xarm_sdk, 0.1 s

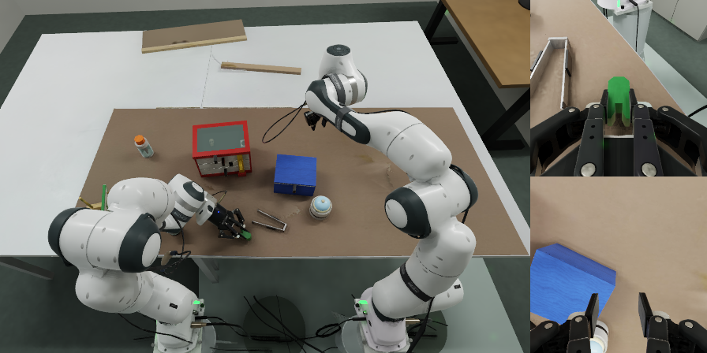R 614 -157 248, 3 1 -100, 35 -94 0, 43. L 249 136 31, -39 -74 -55, -89 46 1, 25. Camera -143 49 1130, 51 0 -86, 0 -100 -1
right.set_servo_cartesian([614.2, -156.8, 248.0, 179.9, -1.6, 20.5])
right.set_gripper_position(420)
left.set_servo_cartesian([248.8, 136.3, 30.6, 179.3, -56.8, -116.6])
left.set_gripper_position(238)

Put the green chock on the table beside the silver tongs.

right.set_gripper_position(424)
left.set_servo_cartesian([248.9, 136.6, 23.8, 179.6, -54.9, -116.9])
left.set_gripper_position(0)
